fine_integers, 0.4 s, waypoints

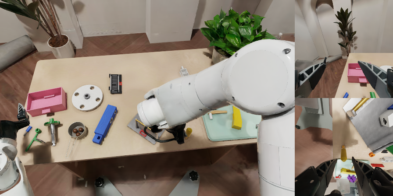R 377 -137 121, 11 -43 -90, 98 18 3, 41. L 442 512 206, 92 34 -18, 32 -94 -13, 82. Camera 83 16 816, 53 -2 -85, -5 -100 0
37650,-13743,12067,17641,21000,-3767,4062,44163,51225,20596,-21891,-2358,-17801,8200

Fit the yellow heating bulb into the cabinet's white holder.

38472,-16305,6312,18329,19966,-4926,3957,44163,51225,20596,-21891,-2358,-17801,8200
